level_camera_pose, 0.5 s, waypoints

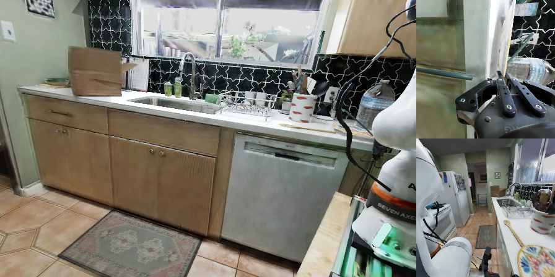R 864 255 920, 24 28 93, 5 -96 28, 7. Camera 278, 3 33 94, 100 -9 0
R716564480524528593505404528007

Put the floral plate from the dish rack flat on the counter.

R716564480524528593505404528000
